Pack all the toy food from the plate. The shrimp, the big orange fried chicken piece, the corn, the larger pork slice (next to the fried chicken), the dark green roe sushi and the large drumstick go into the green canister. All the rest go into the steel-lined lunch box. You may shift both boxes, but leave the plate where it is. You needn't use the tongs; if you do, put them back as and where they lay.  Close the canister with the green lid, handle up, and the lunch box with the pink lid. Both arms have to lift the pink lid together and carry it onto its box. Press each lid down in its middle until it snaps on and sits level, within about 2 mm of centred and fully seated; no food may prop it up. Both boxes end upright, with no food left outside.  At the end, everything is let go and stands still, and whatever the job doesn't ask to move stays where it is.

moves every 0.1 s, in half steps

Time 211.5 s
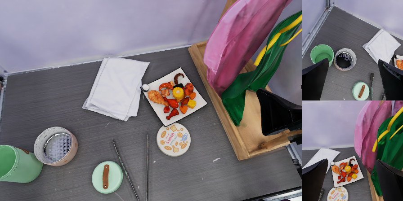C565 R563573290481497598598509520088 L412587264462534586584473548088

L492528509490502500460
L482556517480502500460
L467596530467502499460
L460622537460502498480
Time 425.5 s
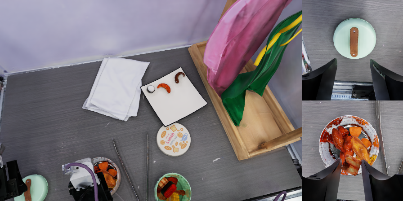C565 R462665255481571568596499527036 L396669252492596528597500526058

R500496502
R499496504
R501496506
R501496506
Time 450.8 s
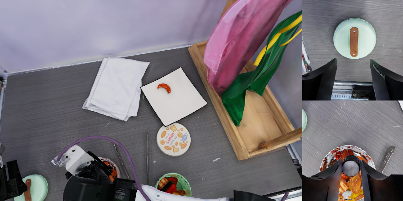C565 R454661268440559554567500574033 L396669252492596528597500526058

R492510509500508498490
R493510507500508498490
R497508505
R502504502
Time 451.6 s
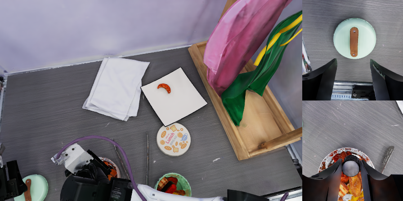C565 R453663269443560557570499571033 L396669252492596528597500526058

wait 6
R498518502
R496538507
R494556509
R496576511
R502570509
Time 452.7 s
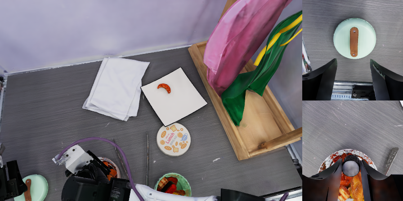C565 R452668270443559557570499571033 L396669252492596528597500526058

R504550509
R503524507
R500512508
R503516507
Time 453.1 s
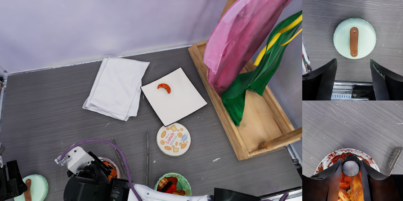C565 R452670270443559557570499571033 L396669252492596528597500526058

R505516505
R505518503498496498514
R504514501498496498511
R502508502500496500511
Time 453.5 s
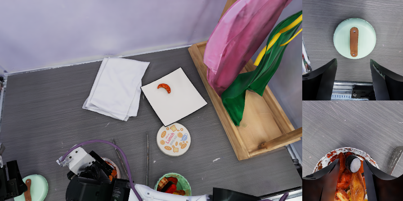C565 R452672270442559556569499572044 L396669252492596528597500526058

R500504502
hold
hold
R500462500
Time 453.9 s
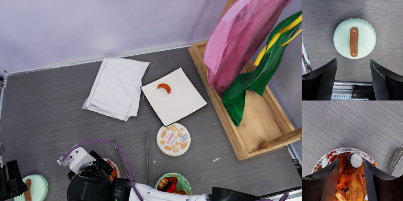C565 R452673270442559556569499573044 L396669252492596528597500526058

R502428500500502502500
R502416498500500502500
R501406496
R521416525499498506493
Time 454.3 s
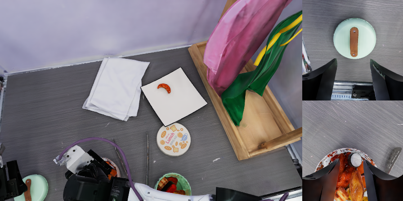C565 R452669270443561555568498573043 L396669252492596528597500526058

R542426552497498504493
R573438593496502501494
R600456617493504496500
R614474622491504492500
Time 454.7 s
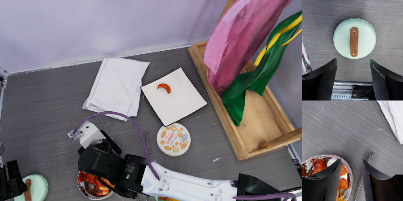C565 R462663286445562556571501570037 L396669252492596528597500526058

R613480615491502492500
R604484611491500492500
R596486610491500492500
R595488612491500492500
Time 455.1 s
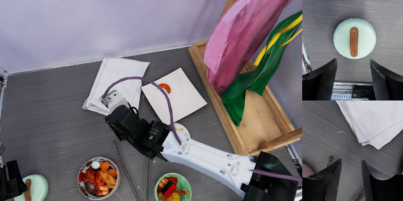C565 R480665308451567556576500565037 L396669252492596528597500526058

R597490612491500492500
R595492614491500494500
R590496617491500494500
R589514614489500492500
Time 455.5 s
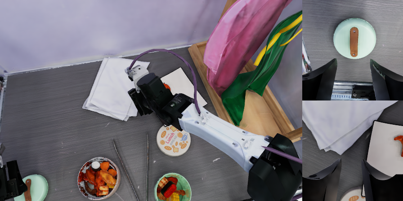C565 R497665329456570557580500561037 L396669252492596528597500526058

R591528611486502489500
R594534609486502489500
R594530609486502491500
R584526599488504491500
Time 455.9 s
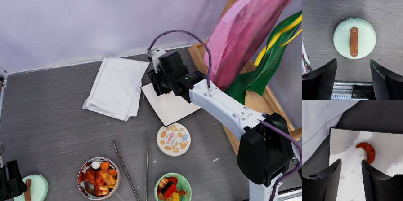C565 R514671350463574556583499555037 L396669252492596528597500526058

R574526589489506494500
R539516547491502496500
R514506513492498498500
R492496488494494499500
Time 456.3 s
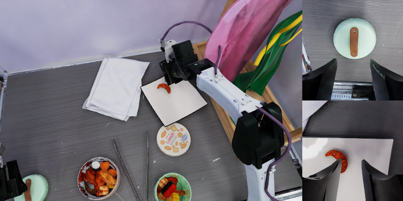C565 R524675361468577555586499551037 L396669252492596528597500526058

R482486486496494501500
R482486488498494502500
R482484490
R483486492
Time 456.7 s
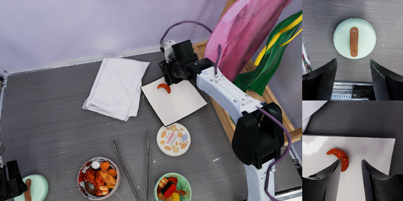C565 R523674360467577554585500552037 L396669252492596528597500526058

R485488493
R491496494
R499500496
hold
